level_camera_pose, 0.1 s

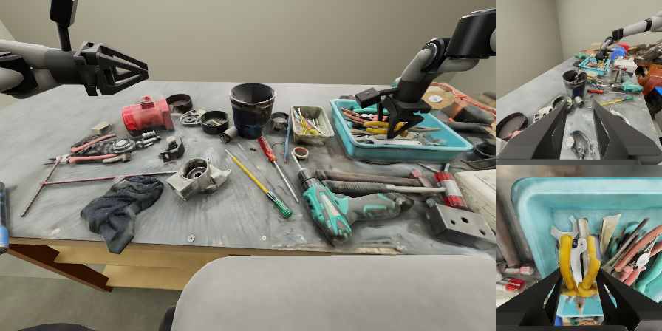R 377 299 430, 3 100 -1, 5 0 100, 51. L -216 140 406, 91 17 37, 38 0 -93, 39. Base. Camera 365, 0 71 70, 100 0 0
R594575358503600499505500600051 L446535352591517537538500407039 B500500500

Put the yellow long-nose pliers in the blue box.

R594575357503600499505500600009 L446535352591517537537500407040
